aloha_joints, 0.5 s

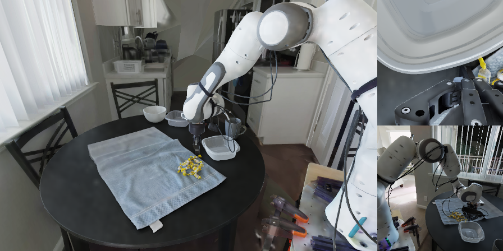R joints -7 43 -5 -106 6 148 -42, 606 -141 22, -3 -1 -100, -44 90 0, 0. Camera 170 598 567, 50 -76 -42, -83 -55 0
[-0.129, 0.755, -0.093, -1.856, 0.107, 2.581, -0.731, 0.00]

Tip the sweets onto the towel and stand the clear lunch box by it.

[-0.143, 0.763, -0.077, -1.854, 0.129, 2.606, -0.744, 0.00]
